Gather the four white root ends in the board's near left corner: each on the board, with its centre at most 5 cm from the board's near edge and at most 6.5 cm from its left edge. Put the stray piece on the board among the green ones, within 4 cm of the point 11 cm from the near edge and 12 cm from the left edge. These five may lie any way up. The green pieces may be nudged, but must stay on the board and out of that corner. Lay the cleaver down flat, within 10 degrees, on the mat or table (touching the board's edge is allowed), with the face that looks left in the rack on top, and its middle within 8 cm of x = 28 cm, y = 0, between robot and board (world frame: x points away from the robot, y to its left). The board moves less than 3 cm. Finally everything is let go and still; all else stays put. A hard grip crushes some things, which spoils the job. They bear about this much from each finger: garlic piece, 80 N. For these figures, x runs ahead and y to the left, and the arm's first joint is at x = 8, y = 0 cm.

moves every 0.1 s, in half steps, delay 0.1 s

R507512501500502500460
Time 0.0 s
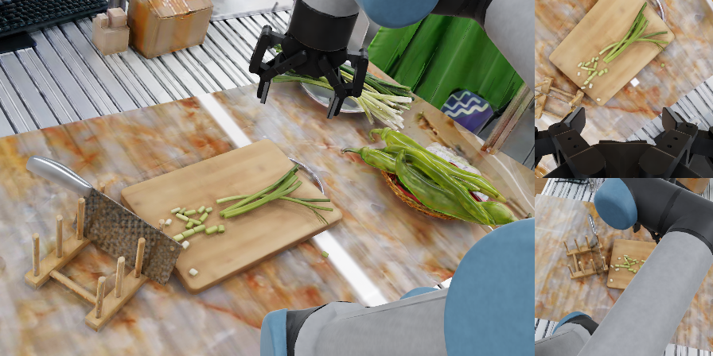C542 R536620413502600499600498490085

R514522502500504500460
R533556504500510500460
R551588504500514500490
R570624507501520502460
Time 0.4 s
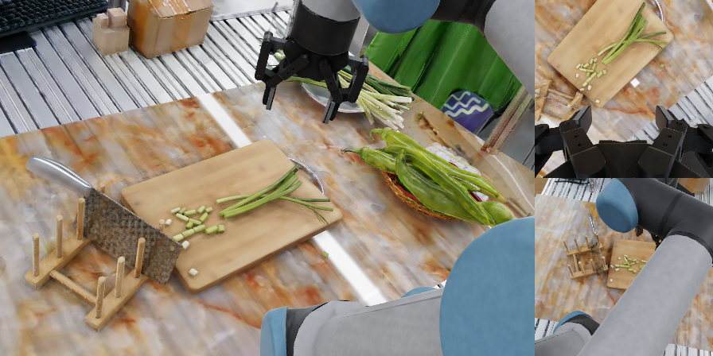C542 R538623414502600499599498488056

R586652508501524502472
R596670507501526502483
R604680508501528502483
R605686507501530502495
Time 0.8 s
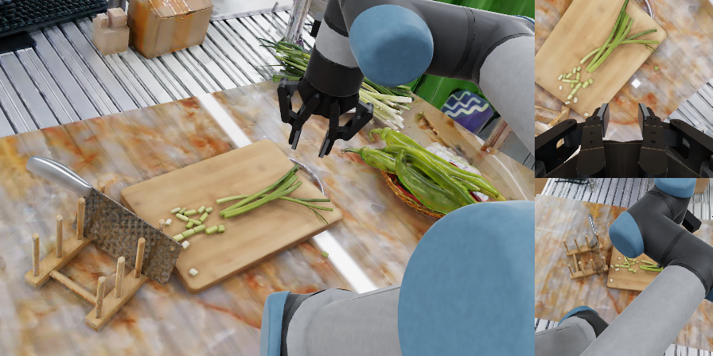C542 R548641416501600500598499478029

R605688507501530502500
R605688505499530503500
R602686504499528503500
R587676501499524503500
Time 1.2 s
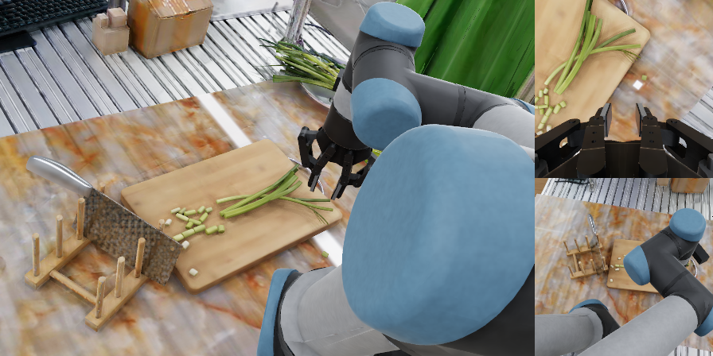C542 R561663418501600500594499466028

R571666499498520501500
R549648496498514501500
R533636495498510501500
R519608493498506501500
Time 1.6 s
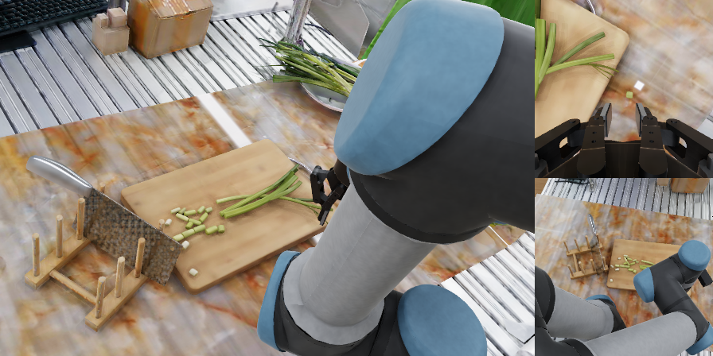C542 R570683418500600500591500459028

R510586493
R505556493
R501536493
R499520494
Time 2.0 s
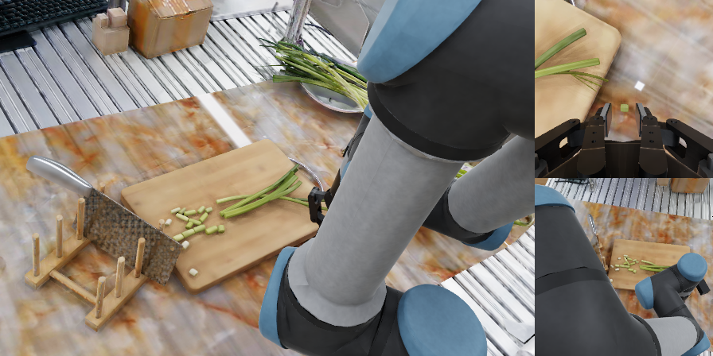C542 R571692418500600500591500458028

R499512494
R499508494
R499506494
R499504494
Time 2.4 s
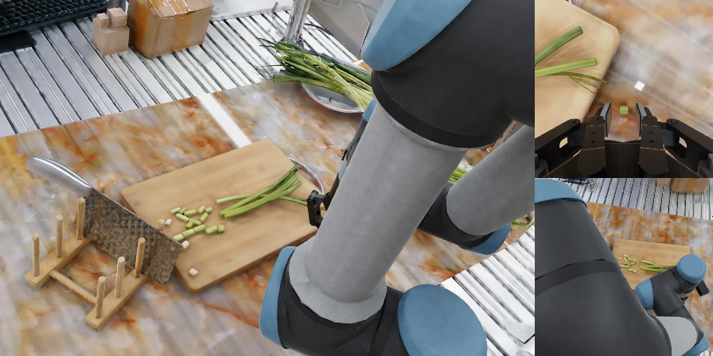C542 R571693418500600500591500457028

R498502496
hold
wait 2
R499506498500506500491
R496512497500510500491
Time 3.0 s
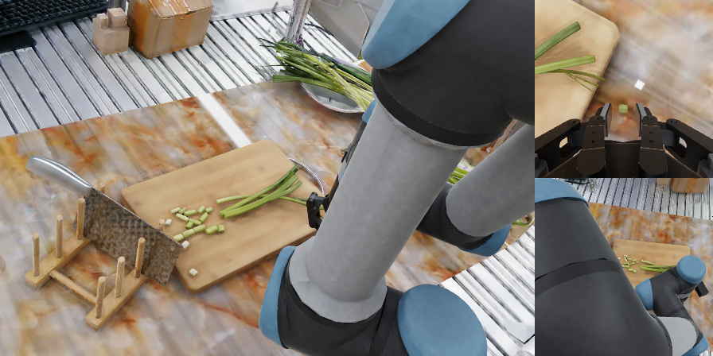C542 R571693418500600500590500457028

R496512497502510499491
R497510499502508499490
R498510501
R498508501
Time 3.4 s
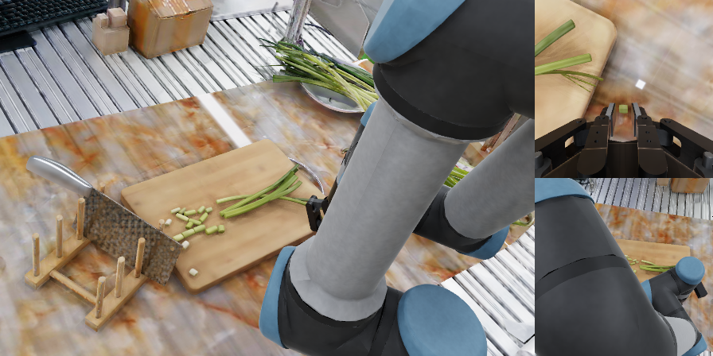C542 R571695417500600500589500454019

R500506500
R500506500
R500504500
R500504500
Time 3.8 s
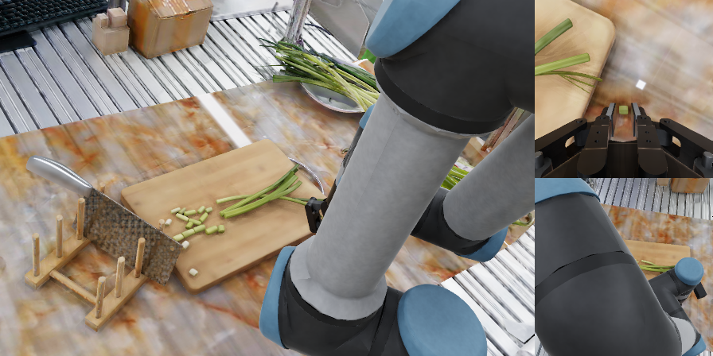C542 R571696417500600500588500453018

hold
hold
hold
hold
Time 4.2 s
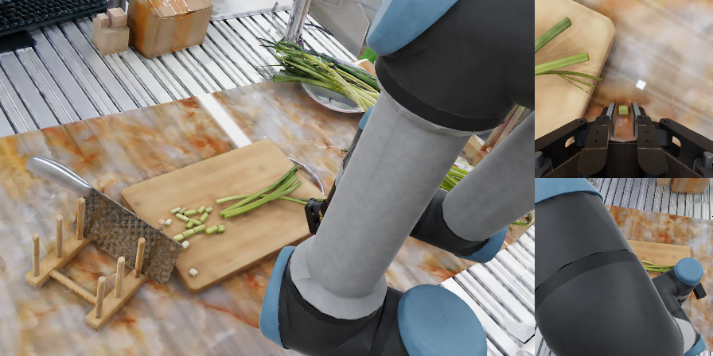C542 R571696417500600500588500453018

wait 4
R500500500500500500491
R500500500500500500491
R500500500500500500491
hold
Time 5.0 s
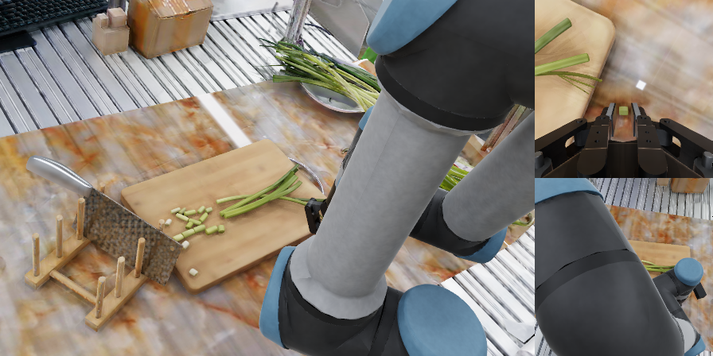C542 R571696417500600500588500453011

hold
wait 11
R500486500500500500490
R500470500500500500490
R496432502500500500490
